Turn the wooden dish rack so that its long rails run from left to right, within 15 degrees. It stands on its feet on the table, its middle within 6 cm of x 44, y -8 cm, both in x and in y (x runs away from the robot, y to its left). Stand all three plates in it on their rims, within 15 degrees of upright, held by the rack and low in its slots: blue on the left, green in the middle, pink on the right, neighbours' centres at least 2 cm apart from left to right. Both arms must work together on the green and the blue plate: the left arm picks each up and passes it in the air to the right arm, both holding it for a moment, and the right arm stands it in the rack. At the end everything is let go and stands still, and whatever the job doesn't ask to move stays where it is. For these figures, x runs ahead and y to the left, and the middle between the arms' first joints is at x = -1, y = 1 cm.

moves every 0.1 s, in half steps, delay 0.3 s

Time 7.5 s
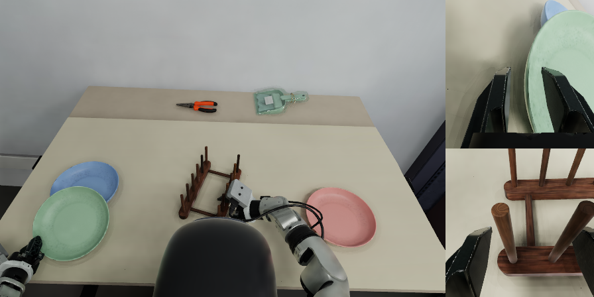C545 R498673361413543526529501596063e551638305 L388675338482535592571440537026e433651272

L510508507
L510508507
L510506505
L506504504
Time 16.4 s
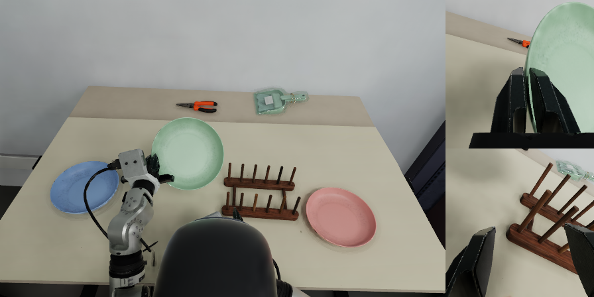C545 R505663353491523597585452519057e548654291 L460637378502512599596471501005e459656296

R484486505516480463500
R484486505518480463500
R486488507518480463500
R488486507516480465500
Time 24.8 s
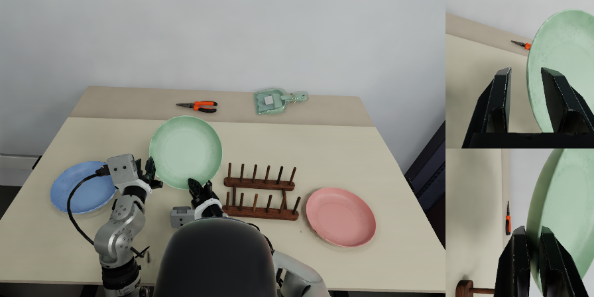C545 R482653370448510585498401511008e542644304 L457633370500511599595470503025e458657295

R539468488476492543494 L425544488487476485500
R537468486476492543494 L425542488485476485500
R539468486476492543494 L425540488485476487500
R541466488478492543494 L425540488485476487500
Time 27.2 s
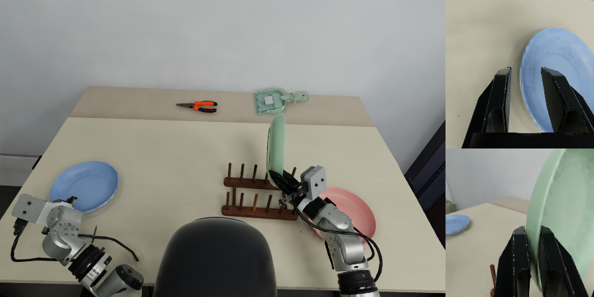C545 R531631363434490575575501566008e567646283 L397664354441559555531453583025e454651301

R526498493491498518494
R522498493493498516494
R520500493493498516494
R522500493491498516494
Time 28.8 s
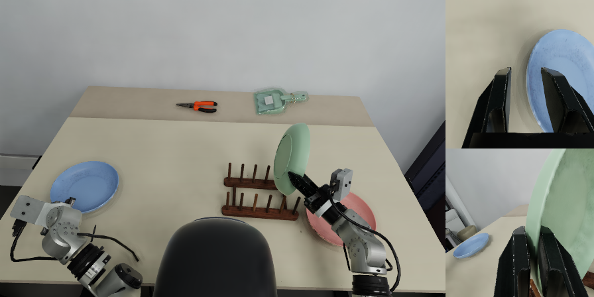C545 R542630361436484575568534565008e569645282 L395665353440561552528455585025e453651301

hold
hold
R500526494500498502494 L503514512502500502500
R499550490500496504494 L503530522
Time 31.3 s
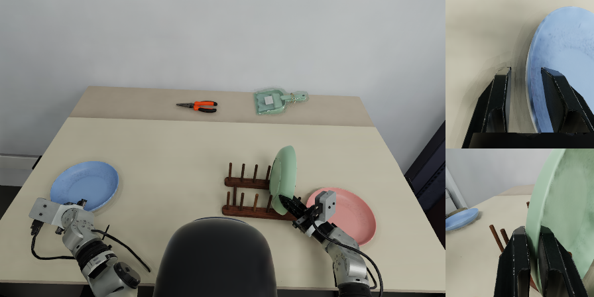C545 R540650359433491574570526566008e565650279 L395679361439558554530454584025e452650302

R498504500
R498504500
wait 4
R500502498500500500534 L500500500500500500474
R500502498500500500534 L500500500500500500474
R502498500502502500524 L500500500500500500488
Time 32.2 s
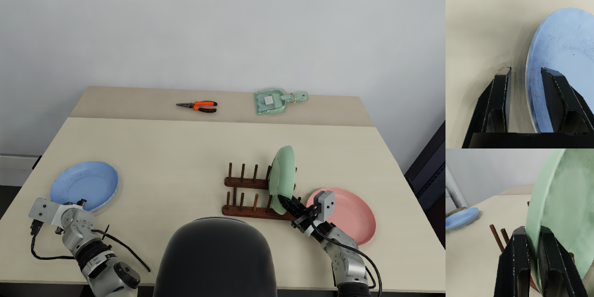C545 R539651360433491574570526567008e565650279 L395679361439558554529454584025e452650302

R502496500502502500505
R502496500
R502494500
R502494502
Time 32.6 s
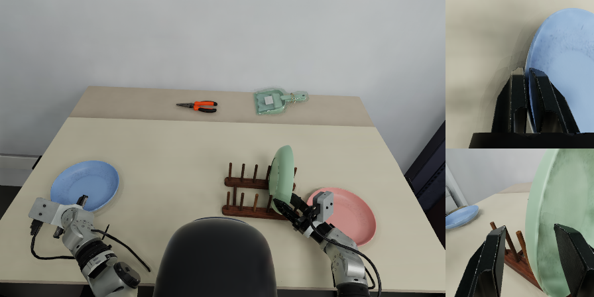C545 R539652359433493574570527567040e565650279 L395679361439558554530453583004e452650302

R523494479 L502484500
R544494458 L502466500
R542490456 L502462502
R524484455510500492500 L515450511506508504496
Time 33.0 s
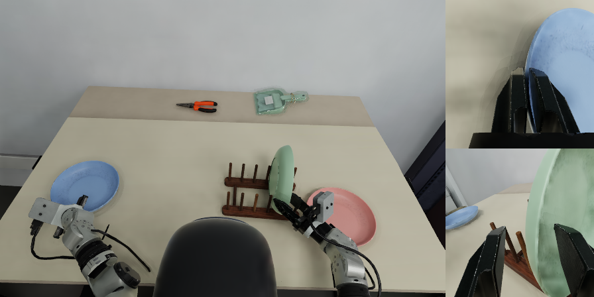C545 R539652359433492574570526566040e565650279 L395679361439558554529453583004e452650302

R511488445517500481500 L525440515508516508496
R488490451523502471500 L537438520511524511496
R464490466528502465500 L543450520511526513496
R451492478530504460500 L547462522511528513496
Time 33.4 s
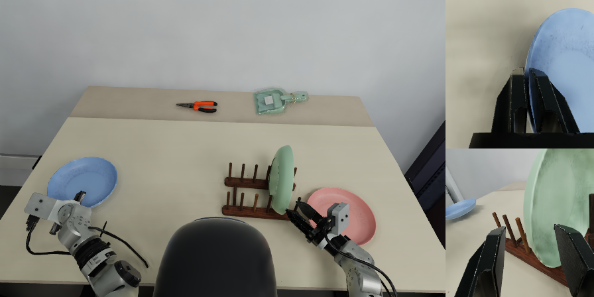C545 R546652351434494575572523566040e568649270 L395672361439557555531454583004e453650302

R445500481528504461500 L547462524513530515496
R445502487526504461500 L547462524513530515496
R445504491526504461500 L549464524513530513496
R446506497524504461500 L551466523513530513496
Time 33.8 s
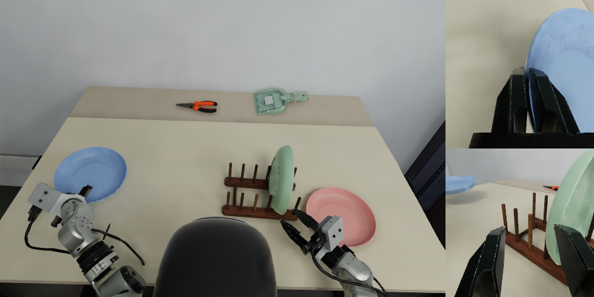C545 R542650345434495575575501567040e568650263 L400665364442550564544453576004e454652301

R446508501524504461500 L553468523513530513496
R446508507524504461500 L557468523513530513496
R446506511526504459500 L559466521513530513496
R447506513524504459500 L561468521511530513496
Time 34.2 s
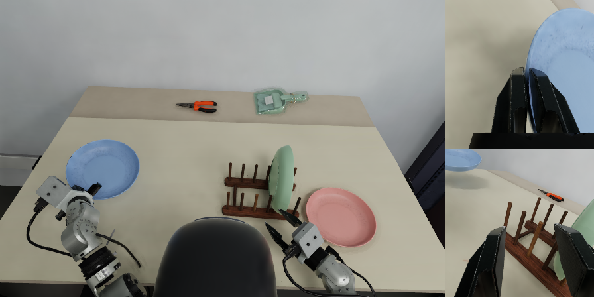C545 R532650343435499576573470562040e566652261 L408658367450540577562454563004e455654298

R447510513522504461500 L563468519511528513496
R447512513522506461500 L567470519511528513496
R449512513524506461500 L569468517513528513496
R448512511524506461500 L575468518513530511496
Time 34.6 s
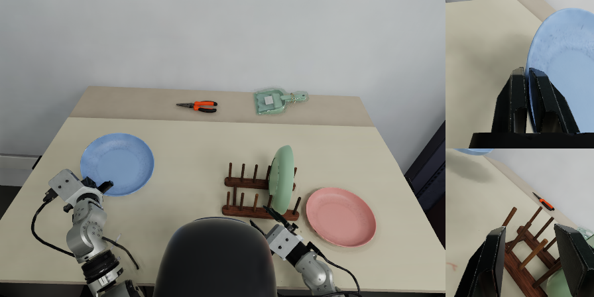C545 R524650345437502578565447554040e564653264 L415653370459531586574456551004e455656296

R449510513524506461500 L577468518513530511496
R447508513524506459500 L581470516513528511496
R449508513524506459500 L583472514513528511496
R448508511524506459500 L581470514513526513496
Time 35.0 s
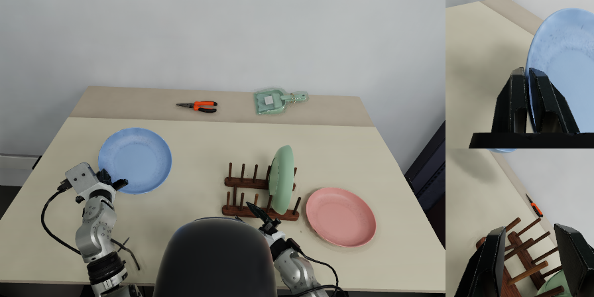C545 R514651348440504580550424541040e562655269 L428647374473522594586461534004e455657295

R449510513524506461500 L577468514511526513496
R468512508515504473500 L550480507506516508496
R472512507515504475500 L546480508508516508496
R472508507515504475500 L542480508508516508496
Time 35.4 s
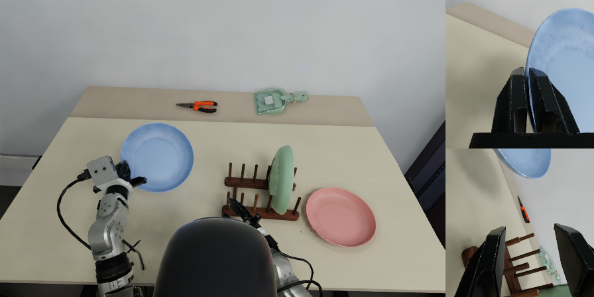C545 R506651350443505582533410529040e558656275 L440643376486515598592466518004e456657294

R470506509517504475500 L547478510508516508496
R480506505509504484500 L526482507506508504496
R482506505507502486500 L522486505506508504496
R482504503507502486500 L520486505506508504496
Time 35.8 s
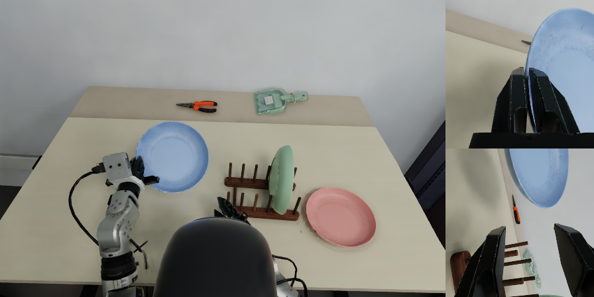C545 R500652352446506584517403517040e555656279 L451639378498511599596472505004e456657295

R482504503509502486500 L522486505506508504496
R484504503507502488500 L516488505504506502496
R486502503507502490500 L514488503
R486500503506502492500 L512488503504504500496
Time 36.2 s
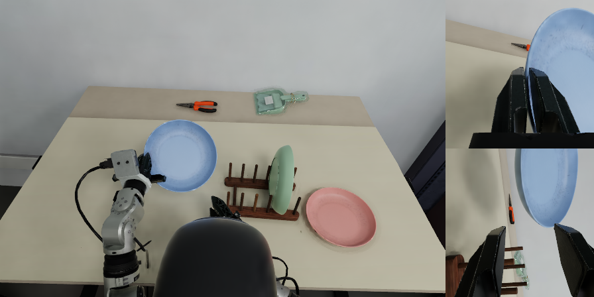C545 R497653353447506585509401513040e553656281 L455637379503508600597475499004e456656296

R486502503506502492500 L512490503504504502496
R486500503506502492500 L514492503504504502496
R490502501504500492500 L506492504
R492500500 L500494502
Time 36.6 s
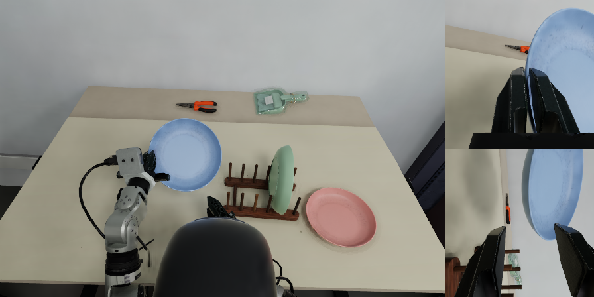C545 R495653354448506585503400509040e551657283 L459636380507507600597477495004e457656296

R494500500 L498494502
R496498500 L496494502
R496498498 L496494500
R496498498 L496496500
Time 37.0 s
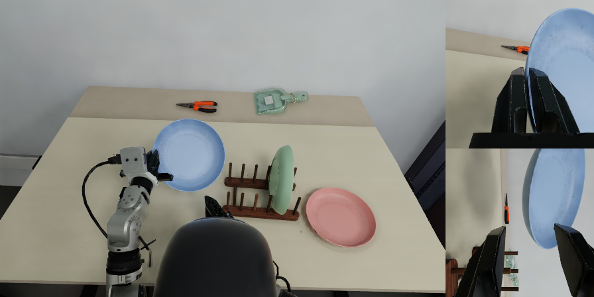C545 R494653354448506585500400507040e550657284 L461635380509506599597479493004e457656297

R496498500 L496496500
L496496500
hold
hold
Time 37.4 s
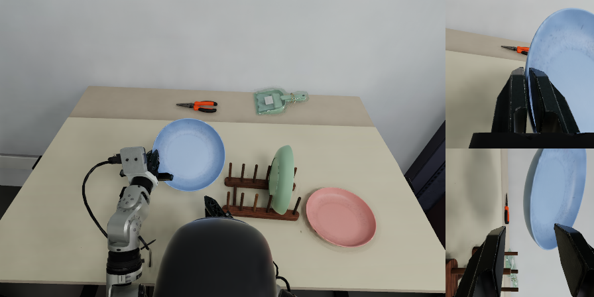C545 R493654354448506585499400507040e550656284 L461635380509506599597479493004e457656297

hold
hold
R491500520
R482500541
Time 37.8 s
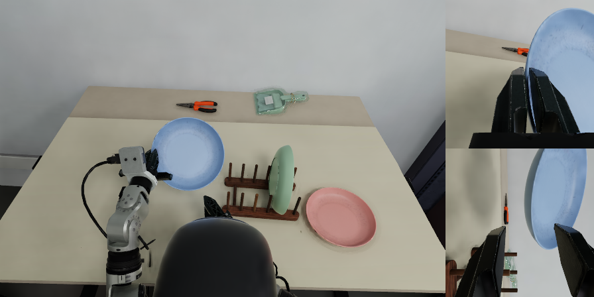C545 R493653354448506585499400506040e549656285 L460635380508505600597478493004e457656297

R477504555
R481510553
R484512545
R491508528
R493506522
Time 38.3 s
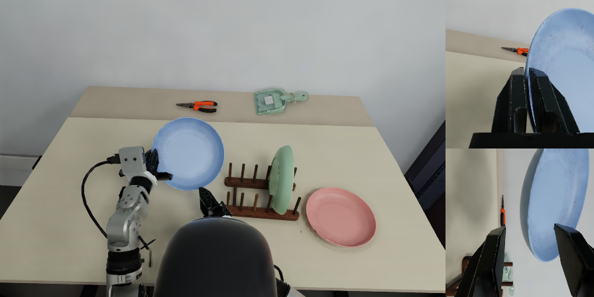C545 R490652360448505586499400505040e546655289 L460635380508505600597478493004e457656297

R491502522
R489500523
R493502520
R495502518
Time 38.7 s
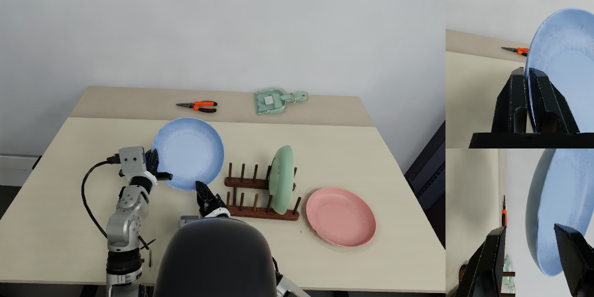C545 R487654366449506586498400506040e542653293 L460635380508505600597478493004e457656297

R493500516
R493498516
R495498514
R497498510
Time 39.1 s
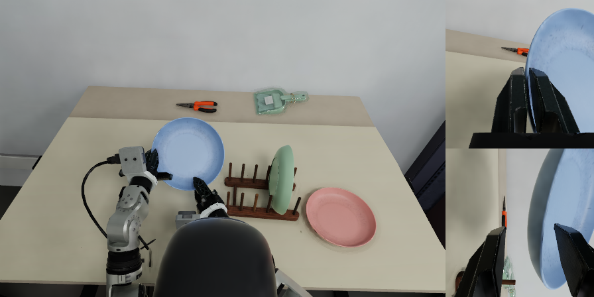C545 R485654369449506586498400506040e540652296 L460635380508505600597478493004e457656297

R498498506
R500496504
R500494502
R498494502
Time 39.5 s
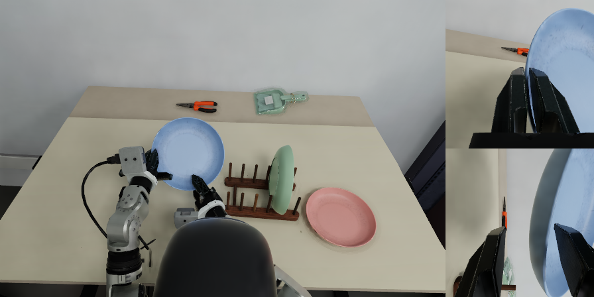C545 R485655371449506586498400506040e538651297 L460635380508505600597478493004e457656297

R498494502
R498494502
hold
hold
hold
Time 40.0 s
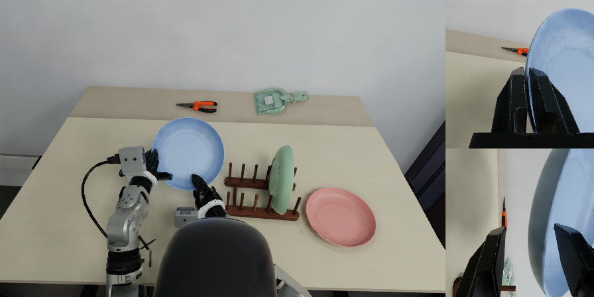C545 R485654371449506586498400506040e538651297 L460635380508505600597478493004e457656297

hold
R500500500498500500461
R500500500498500500461
R500500500500500500476
R500500500500500500491
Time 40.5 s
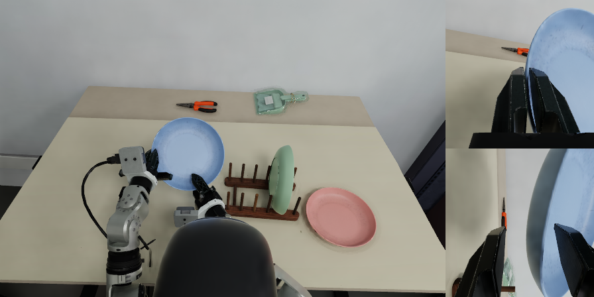C545 R484654372449506586499400506033e538651297 L460635380508505600597478493004e457656297

R500500500500500500491
R500500500500500500491
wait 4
L500500500500500500522
L500500500500500500522
L500502500498500500515
L500504500
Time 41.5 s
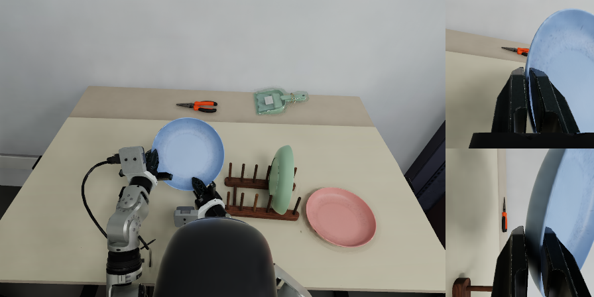C545 R484654372449506586499400507010e538651297 L460635380508505600597478493007e457656297

L500504500
L500504500
hold
L495490482
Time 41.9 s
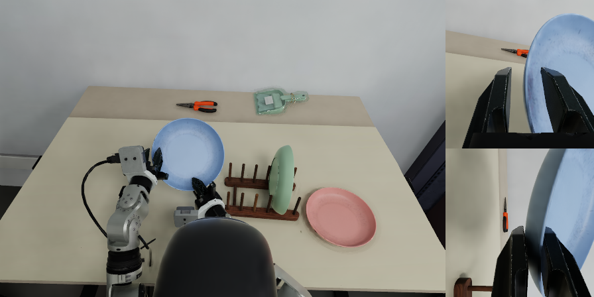C545 R484654372449507586499400507010e538651297 L460634380509505600597478493025e457656297

L492478464
L479470449
L467470444
R516486497495500510492 L446482455
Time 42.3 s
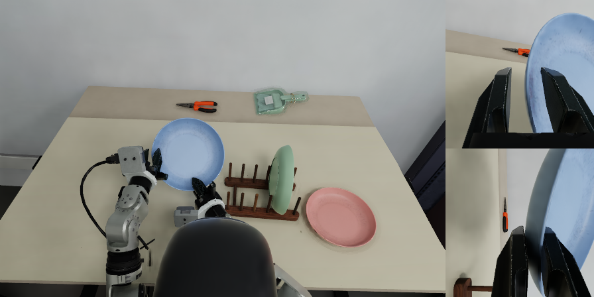C545 R484654372449507586499400507010e538651297 L460633379508505600597478493025e457656297

R532472494489498521492 L430494467
R526474493489496521492 L447504485
R526470491487494527492 L476504493
R532466490482492533492 L496508498
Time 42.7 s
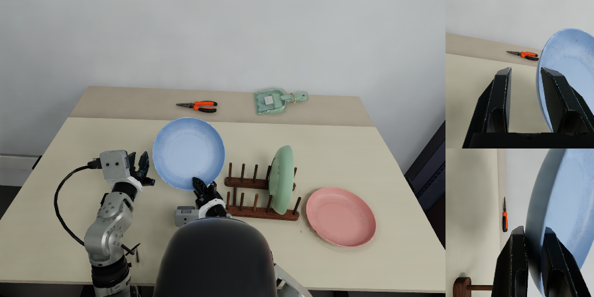C545 R486653371449506586501400508010e539651297 L453628370508504600597478493025e453656295

R537460488480492539492 L498508500
R537460488478492541492 L498508500
R531466488478492541492 L498508500
R529468489478492541492 L500504500
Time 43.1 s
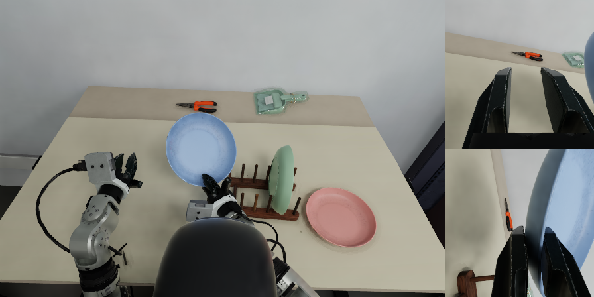C545 R492648371446505584517403517010e544652295 L448627369508504600597478493025e450655294

R528474491480494541492
R525476489480492541492
R521478489480492541492
R519478487480490541492
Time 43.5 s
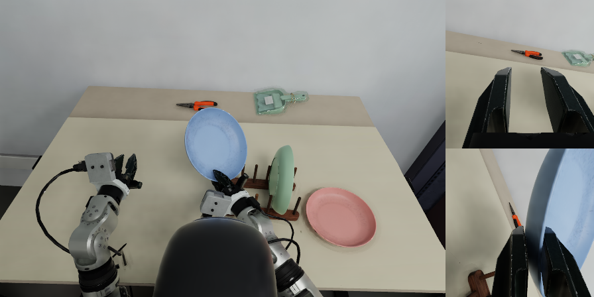C545 R498643369443503582538413530010e548653292 L448628369508505600597478493025e450655293

R519480489480492541492
R515482487478490541492
R515484489478492541492
R515488487478492541492
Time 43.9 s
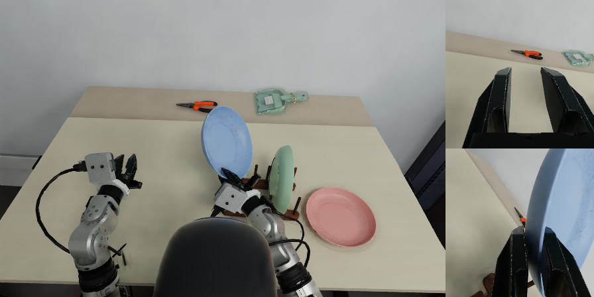C545 R502640368441499581556428541010e548654290 L448628369508505600597478493025e450655293

R515490489478492541492
R513488487480490541492
R511490487480490541492
R511490487480490541492
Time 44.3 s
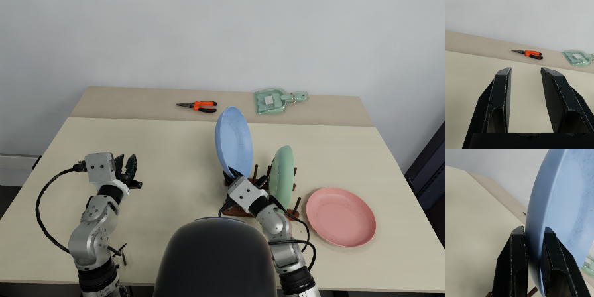C545 R506637367439495579570449550010e547655288 L448628369508505600597478493025e450655293

R509492488480490541492
R507492486480490539492
R507492486480490539492
R507490486480490539492
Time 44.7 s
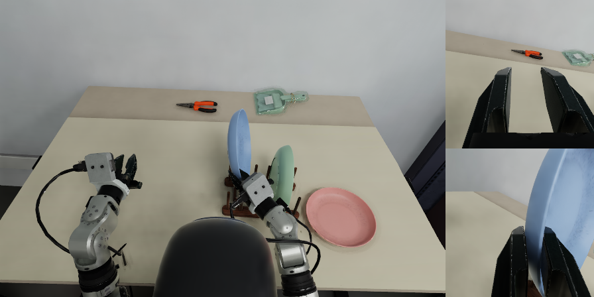C545 R509635366439489579578474557010e545657287 L448628369508505600597478493025e450655293

R505492486480490541492
R505492484480488541492
R503492484480488541492
R503490484480488541492
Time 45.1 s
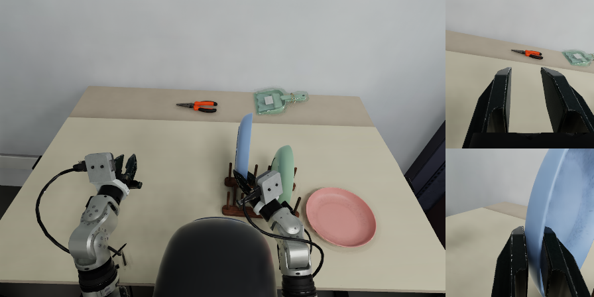C545 R511634365441485579580500560010e542658286 L448628369508505600597478493025e450655293

R499492486489490527492
R496496490497492512492
R492498490500494504492
R490498491500494502492
